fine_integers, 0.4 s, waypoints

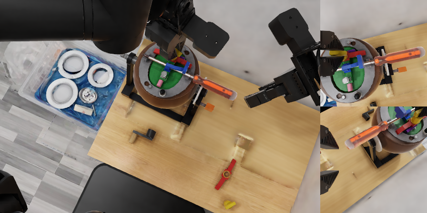R 467 -142 237, -7 24 -97, 82 -55 -19, 43. L 485 85 259, 17 -5 -98, -95 24 -18, 11. Camera 211 -4 884, 21 9 -97, 42 -91 0
46731,-14162,23718,-25625,-13431,-735,4320,48506,8475,25913,-18605,23897,-2186,1078

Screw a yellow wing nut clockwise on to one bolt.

46713,-14138,23708,-25617,-13440,-728,4360,48427,8780,25797,-7902,28839,-1383,950
